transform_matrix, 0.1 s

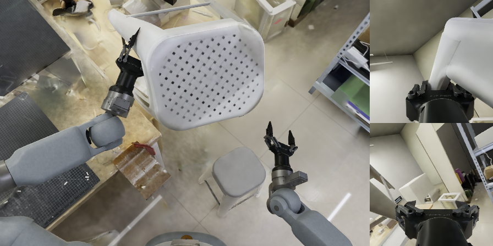R 518 -344 207, 99 -8 -13, -13 -85 -51, 101. L 643 129 572, 92 -32 24, -19 -87 -46, 39. Camera 75 -4 1303, 38 2 -93, 3 -100 -1
right matrix: 0.068 -0.134 0.989 0.518 -0.521 -0.850 -0.079 -0.344 0.851 -0.509 -0.128 0.207; gripper: 0.101
left matrix: -0.351 -0.185 0.918 0.643 -0.377 -0.869 -0.320 0.129 0.857 -0.458 0.235 0.572; gripper: 0.039

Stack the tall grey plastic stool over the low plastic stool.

right matrix: 0.004 -0.187 0.982 0.518 -0.574 -0.805 -0.151 -0.343 0.819 -0.563 -0.110 0.231; gripper: 0.102
left matrix: -0.367 -0.206 0.907 0.655 -0.277 -0.907 -0.318 0.096 0.888 -0.368 0.276 0.598; gripper: 0.000
